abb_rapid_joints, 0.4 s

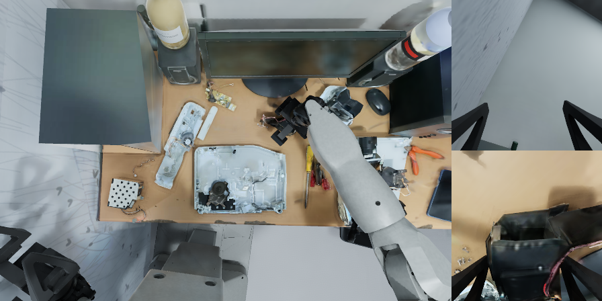R joints -45 -47 67 84 37 18 73, 593 -264 37, 5 -2 -100, 59 81 1, 85. L joints -50 -7 -2 -159 22 -26 11, 257 231 556, 68 11 73, -19 -93 31, 90. Camera 411 -58 957, 5 1 -100, 13 -99 0
T_ROB_R: MoveAbsJ [-45.0,-47.2,67.1,84.3,36.8,17.5,73.0], vmax, fine, tool0;
T_ROB_R: g_MoveTo 84.7;
T_ROB_L: MoveAbsJ [-49.9,-7.1,-1.9,-159.2,22.0,-25.5,10.8], vmax, fine, tool0;
T_ROB_L: g_MoveTo 89.6;

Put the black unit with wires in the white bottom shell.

T_ROB_R: MoveAbsJ [-44.9,-47.1,67.1,84.3,36.8,17.5,73.0], vmax, fine, tool0;
T_ROB_R: g_MoveTo 44.9;
T_ROB_L: g_MoveTo 89.4;
